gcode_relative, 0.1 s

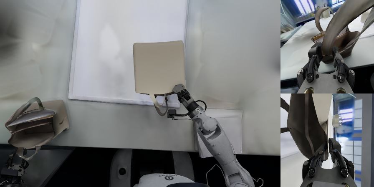R 509 -81 188, 79 59 -19, 24 0 97, 3. L 217 661 252, 98 -16 -8, -17 -96 -24, 31. Camera 394 149 1598, 6 -4 -100, -1 -100 4

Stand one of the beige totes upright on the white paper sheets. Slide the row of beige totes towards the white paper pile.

T1 G91 G1 X3.3 Y2.0 Z11.8 A0.7 B3.7 C-1.7 S0.0
T2 G91 G1 X-2.2 Y-4.7 Z0.0 A0.0 B0.1 C-1.2 S0.0
